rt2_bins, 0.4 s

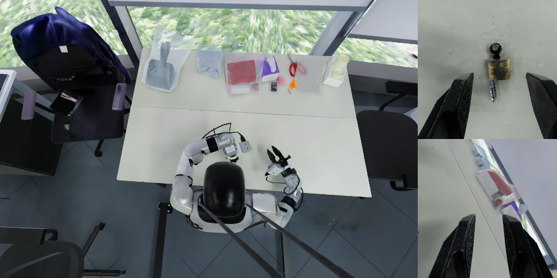R 254 -233 100, 86 51 -7, 34 -47 82, 25. L 231 -63 45, 8 -18 -98, -93 -37 0, 47. Camera -28 51 1042, 32 1 -95, 4 -100 1

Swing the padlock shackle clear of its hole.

0 128 128 128 128 128 128 176 125 136 138 114 123 112 109
